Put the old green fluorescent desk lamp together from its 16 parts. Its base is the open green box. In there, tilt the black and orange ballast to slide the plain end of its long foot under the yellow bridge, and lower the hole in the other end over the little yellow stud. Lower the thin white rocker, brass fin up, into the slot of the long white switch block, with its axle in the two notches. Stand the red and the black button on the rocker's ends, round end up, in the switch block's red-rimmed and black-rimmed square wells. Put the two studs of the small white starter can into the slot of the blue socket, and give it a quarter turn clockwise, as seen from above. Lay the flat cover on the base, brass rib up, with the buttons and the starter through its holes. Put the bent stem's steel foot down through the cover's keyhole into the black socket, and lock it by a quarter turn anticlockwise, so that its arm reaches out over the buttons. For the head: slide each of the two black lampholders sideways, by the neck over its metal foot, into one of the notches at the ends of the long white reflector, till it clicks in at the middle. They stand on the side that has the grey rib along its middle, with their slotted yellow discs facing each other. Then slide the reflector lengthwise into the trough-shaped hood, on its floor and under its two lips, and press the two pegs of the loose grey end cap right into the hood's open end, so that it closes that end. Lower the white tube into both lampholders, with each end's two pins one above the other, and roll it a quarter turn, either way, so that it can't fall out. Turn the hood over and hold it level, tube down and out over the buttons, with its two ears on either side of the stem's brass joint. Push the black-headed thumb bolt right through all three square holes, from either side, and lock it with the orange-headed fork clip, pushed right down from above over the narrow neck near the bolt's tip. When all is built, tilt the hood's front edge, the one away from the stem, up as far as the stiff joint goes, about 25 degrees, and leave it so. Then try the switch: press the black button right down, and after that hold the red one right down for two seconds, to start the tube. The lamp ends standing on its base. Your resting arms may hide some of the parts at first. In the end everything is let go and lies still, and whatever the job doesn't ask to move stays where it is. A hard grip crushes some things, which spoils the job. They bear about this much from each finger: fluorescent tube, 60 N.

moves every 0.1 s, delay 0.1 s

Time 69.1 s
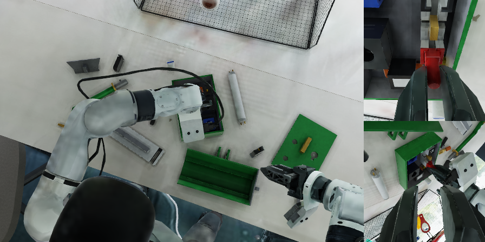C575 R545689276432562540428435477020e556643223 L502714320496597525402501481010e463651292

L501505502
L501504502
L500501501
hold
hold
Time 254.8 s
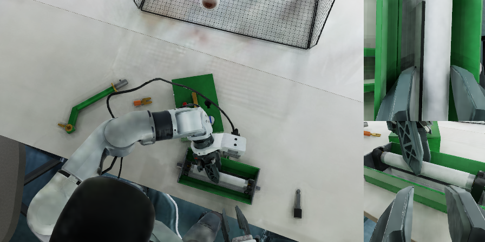C575 R528708256480515597598500520027e539667188 L523717275534574442482445419027e469665288

L499479504
L500478502498501497500
L484475511495497492500
L466472521492492487500
L455474524491486482500
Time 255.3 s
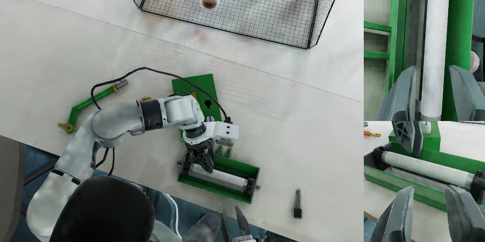C575 R528708256480515597598500520027e539667188 L511712286545570445489443419027e454663291

L456476517491484478500
L458478518496480478500
L459478521501478478500
L460479524506476482500
L459480528510475484500
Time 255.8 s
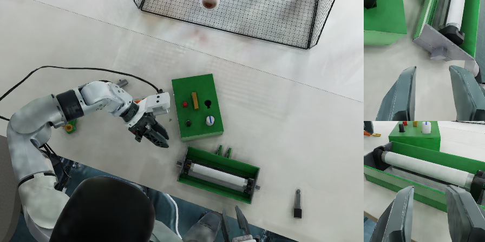C575 R528708256480515597598500520027e539667188 L488710297573558464507441419027e422663289

L459482531515475489500
L458485534519476494500
L458487536522479500500
L455491538524481504500
L453495539526486508500
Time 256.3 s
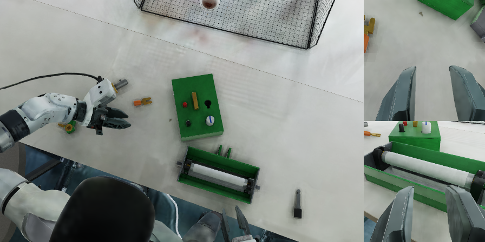C575 R528708256480515597598500520027e539667188 L463710312578562510540463416027e405657275

L452500540526489512500
L457506537522494513500
L460510534519497512500
L472510526513500508500
L482509519508501504500
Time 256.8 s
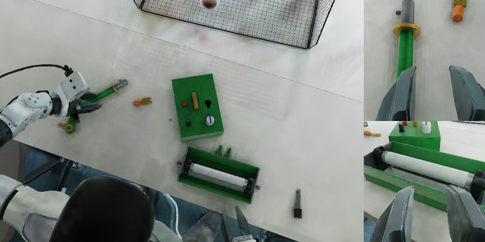C575 R528708256480515597598500520027e539667188 L445715325563569536552497415027e403655272

L492503511504501501500
L496498506
L499495503
L501494502
L501494502
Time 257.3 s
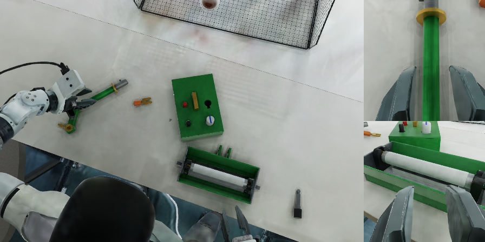C575 R528708256480515597598500520027e539667188 L442717328562569537552500415027e404657273

L502494502
L501495502
L500496502
L500497502
L500498501
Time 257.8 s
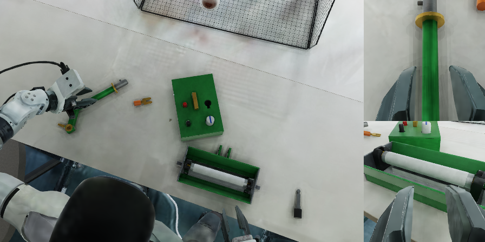C575 R528708256480515597598500520027e539667188 L443716328563568538551500414027e404658273

hold
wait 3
L506506503500500500508
L511511505500500500508
L512513507
L508511507
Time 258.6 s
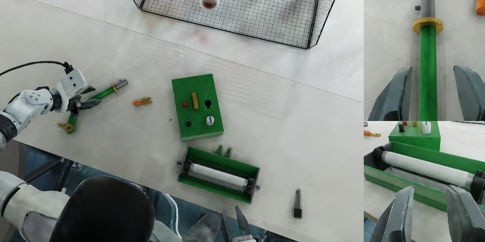C575 R528708256480515597598500520027e539667188 L446719329564568537551499414035e405660274

L506509506
L505508504
L504507503
L504507503
L505508503
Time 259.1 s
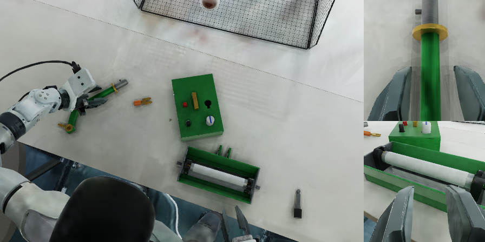C575 R528708256480515597598500520027e539667188 L449722331563568538551500414035e406663276

L505508503
L503506502
L501503502
L501502501
L501502500
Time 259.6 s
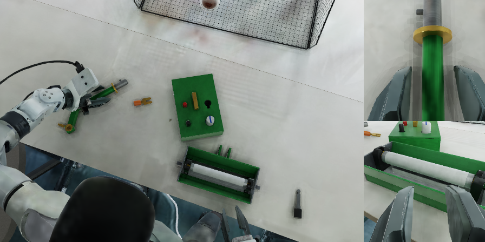C575 R528708256480515597598500520027e539667188 L449723332563568538552500414035e407665277

L502502499
L502502499
L501501500
hold
hold
hold
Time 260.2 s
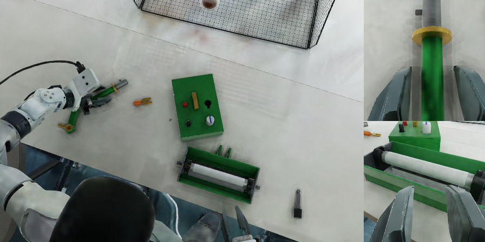C575 R528708256480515597598500520027e539667188 L450723332563568538551500414035e407665277

hold
L500500500500501500472
L500500500500501500472
L500500500500501500485
L500500500500500500491
L500500500500500499491
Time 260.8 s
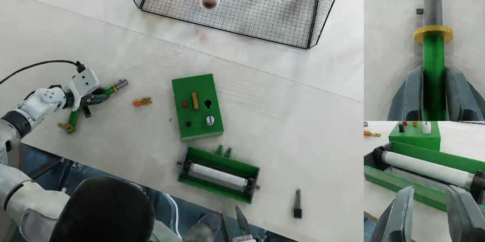C575 R528708256480515597598500520027e539667188 L450724332563568537551500414016e408665278

L500500500500500499491
hold
hold
hold
hold
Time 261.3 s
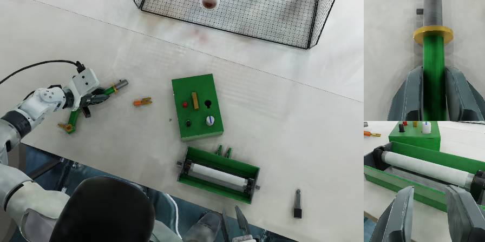C575 R528708256480515597598500520027e541667189 L450723332563568537550500414016e408665278

R504497512500496500500 L500498499
R508494525500493500500 L500497499
R514489541500487500500 L501496499
R518487549500484501500 L500494500
R521486554499482501500 L500487501
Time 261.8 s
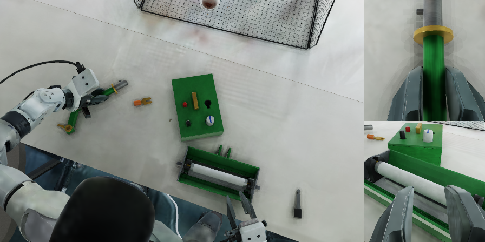C575 R532704272462513591592497539027e547668199 L449723331563569537551500414016e408664278

R524488553498482501500 L500481502
R523491547497484501500 L511481511512508507490
R522492541498487501500 L521485520522516515490
R517495530498492501500 L528486525529522519490
R515495522499496500500 L529487524530523520490
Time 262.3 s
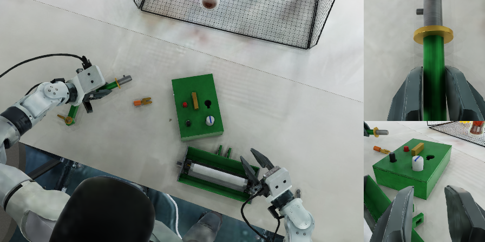C575 R538700290442514580581499558027e553671213 L455718336559569541536523409016e409663280

R511495512 L531483523532524519490
R507494507 L535478523533524517490
R505493505 L538474520534525516490
R504491505 L540472517534525514490
R504491506 L542470513534526513490
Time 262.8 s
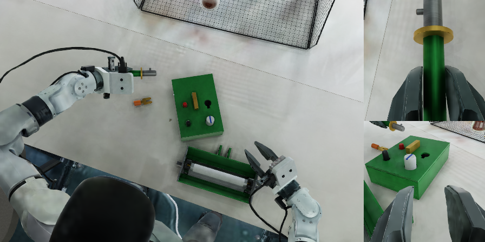C575 R540702291441516579580501560027e554673217 L471711344560563549491566425016e416663286

R504491506 L544469510533526512490
R504492505 L545468505533527512490
R503494503 L545467501533527511490
R501496502 L545468496533528510490
R501498501 L545469493533528510490
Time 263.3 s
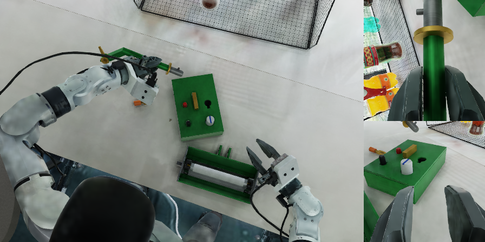C575 R541700293442515580581499559027e554673217 L493700343572551547452586480016e425661292

L543470489532529510490
L541471486531529510490
L538473484531529511490
L536476481530529511490
L532479480530529512490
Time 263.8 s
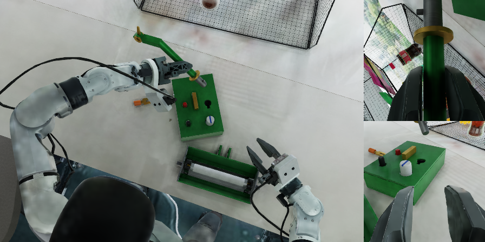C575 R541699293442514580581499559027e554673217 L509692334582548532443571541016e434656295

L528481480530529512490
L524485480529529514490
L521489481529529515490
L516496484529528516490
L512501487529528517490
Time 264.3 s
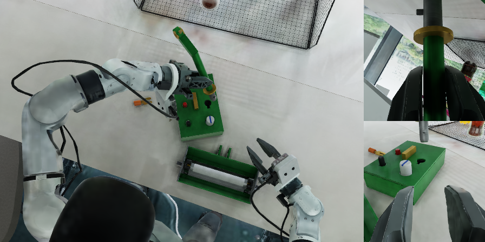C575 R541699293442514580581499559027e554673217 L518690325581557516458537583016e442650295

L507508492526524516490
L504512496524521515490
L502511501519515510490
L504505503515511506490
L505496505510506502490
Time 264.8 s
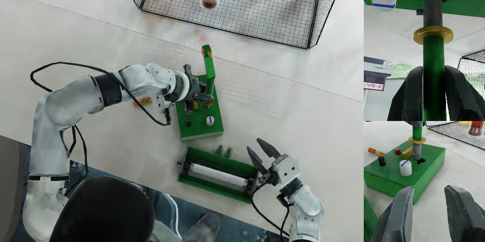C575 R541699293442514580581499559027e554673217 L518699321570571510481504598016e449647295

L505492504506503499490
L504491504504501498490
L504490504504500498490
L504490504504500498490
L504491504503501498490
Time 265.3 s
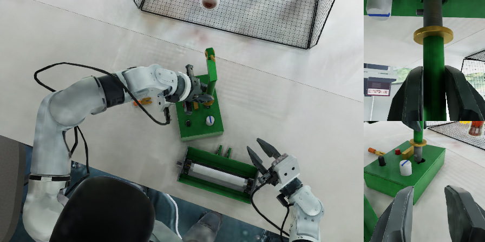C575 R541699293442514580581499559027e554673217 L518699321569571511483502598016e450647295

L504492503503501498490
L503493503
L502495501
L501498500
hold
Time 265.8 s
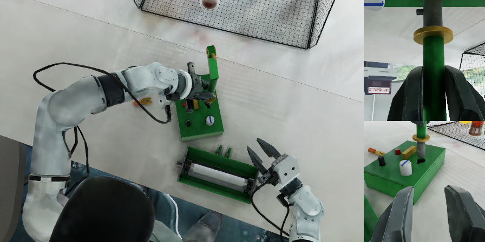C575 R541699293442514580581499559027e554673217 L519697322570570512483500599016e450646295

hold
L500501500
L500503499500502499490
L499505499
L498507499500502500490
L497508500500502500490
L498508499
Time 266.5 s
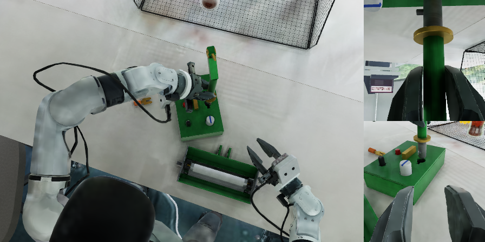C575 R541699293442514580581499559027e554673217 L519698322572569511486499599016e450647295

L498507500
L498505500
L499505500
L499505500
L498508500499500501490
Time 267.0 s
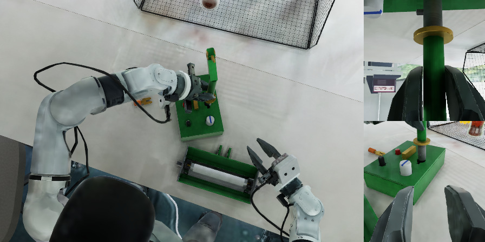C575 R541699293442514580581499559027e554673217 L519699322572569511487498599016e449648295

L499510500
L499511500
L499511500
L498511501
L499511501
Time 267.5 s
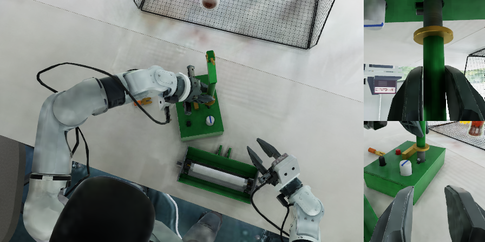C575 R541699293442514580581499559027e554673217 L519702322572569510488499599016e450649295

L499511501
L499512500
L499512500
L499512500
L499511500
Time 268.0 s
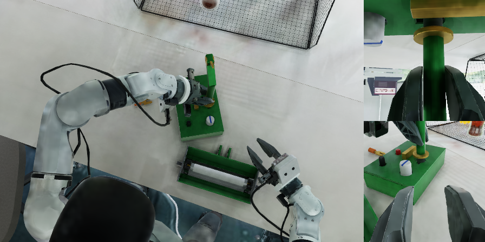C575 R541699293442514580581499559027e554673217 L519706322572569510488499599016e450652296

L499511500
L498508500
L498506500
L499504500
L499504500
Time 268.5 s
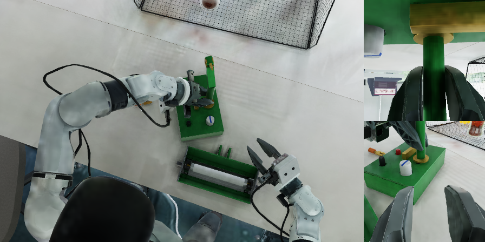C575 R541699293442514580581499559027e554673217 L519708322572569510488499599016e450653296

L498504500
L498504500
L499503500
L499503500
L499502500
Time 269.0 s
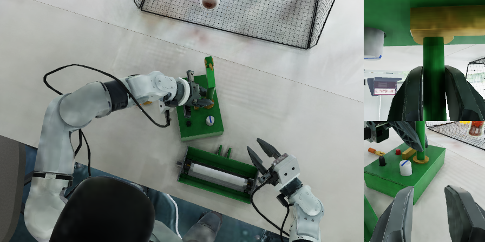C575 R541699293442514580581499559027e554673217 L519708322572569510487499599016e450653296

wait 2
L499501501499493500490
L499501501499486500490
L499501502499480500490
L499501502500479500490
L499501501500478500490
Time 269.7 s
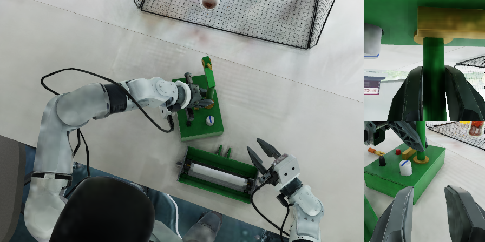C575 R541699293442514580581499559027e554673217 L519708323568569525466500594016e450653296

L499501501500478500490
L499501501499478500490
L499501502499478499490
L498501502499478499490
L498501501499478499490
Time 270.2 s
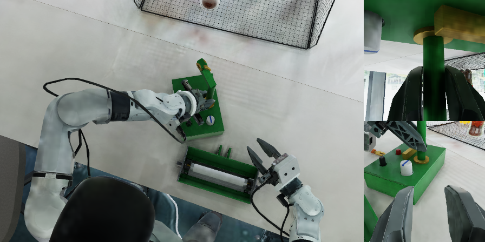C575 R541699293442514580581499559027e554673217 L519708324557568546438500578016e451654296

L498501500499479500490
L498501501499479499490
L498501500499479499490
L497501500499478499490
L497501500499478499490
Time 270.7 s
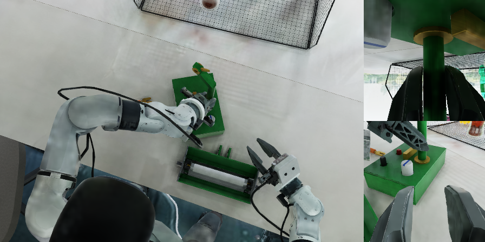C575 R541699293442514580581499559027e554673217 L518708324542568560418499557016e456657295

L497501501499479499490
L497501500499479499490
L497501501499479499490
L497502501498479499490
L497502501498479499490
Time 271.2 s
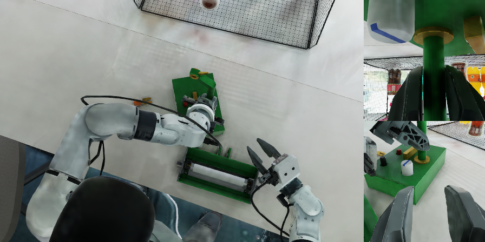C575 R541699293442514580581499559027e554673217 L517708324519568571403500526016e464661291

L497501501499478499490
L496501501499478499490
L496501501499479499490
L496501501499479499490
L496501501500479500490
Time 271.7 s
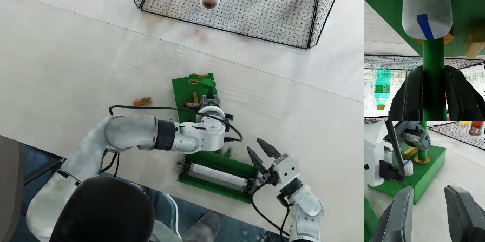C575 R541699293442514580581499559027e554673217 L517708325498568573400500497016e473663286

L497501501500479500490
L497501502500486500490
L497501503500494500490
hold
hold
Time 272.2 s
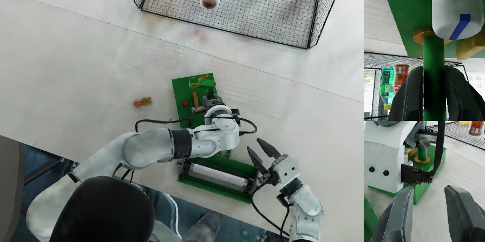C575 R541699293442514580581499559027e554672217 L516708325485568572402501479016e479665279

hold
R496502493499495493494 L500500501500500500514
R493505486499491486494 L501500501500500500512
R483511468498484476500 L501500500501501500508
R475516453498481470500 L502500499
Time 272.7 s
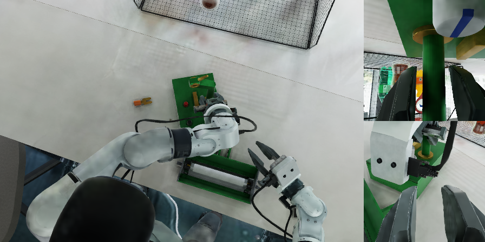C575 R539702285437529572572486568021e555665215 L516708325485568571403502477027e479665279

R469518444499478468500 L503500497
R464516444500477469500 L502500498
R466516455501478473500 L502498496
R468516466501480476500 L502495494
R477513482502486482500 L503490490
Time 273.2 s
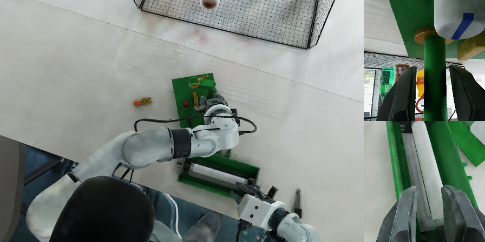C575 R528709266437557553539463585021e555651211 L516708324486568571402502479027e479664280

R484512488500490486500 L504486487
R492507495500495493500 L504486485
R496506495499498498500 L504486484e503483499
R499504496 L501468485488498491500e490463512
R499503497 L495453486476497484500
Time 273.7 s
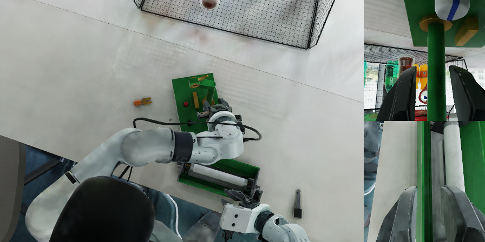C575 R524711263440563549526458587021e555647212 L518699320487569572402504479027e476657282

R500503496 L492451482467497479500
R500503497 L495453475466500477500
R500503497 L493455475466500476500e461467513
R499502497 L491456477467501475500e460471509
R499502498 L489464477467501475500
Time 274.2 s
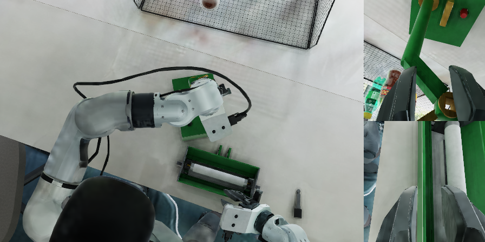C575 R524711263440564548526459587021e555647212 L510676315514595528411524462027e459642291

R500501498 L488470476467501475500
L486473478467501475500
L484475479467501475500
L484479480468501474500e461506502
L485481480469500474500e461507499
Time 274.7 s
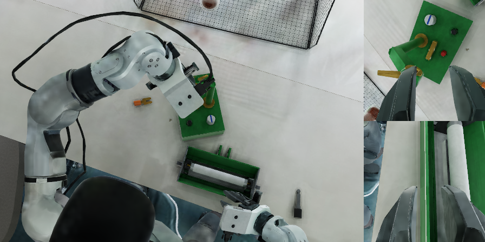C575 R524712263439563548526459587021e555647212 L502668310544589489423531444027e442643294

L486487480469500474500
L487492479469501474500
L489492482470500473500
L491491482471500472500
L493494484471500471500
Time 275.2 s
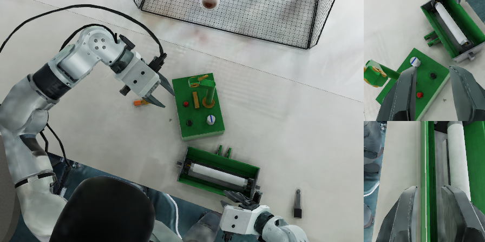C575 R524712262440564548526459587021e555647212 L493669304574550455440521423027e427654292

L494494485472499471500
L498495488475498473500
L500494490478498476500
L502493493485499481500e497515496
L502492495489499485500
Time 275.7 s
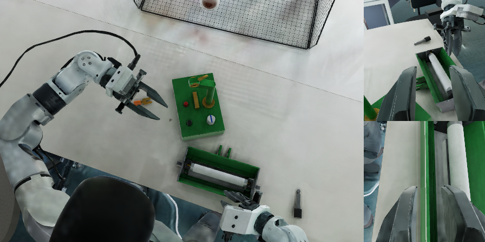C575 R524712262440564548526459587021e555647212 L492672301585510449448510415027e421665289

L502493497495500490500
L501493499497500494500
L501492500500500496500
L500492500500500497500
L500492500500500497500
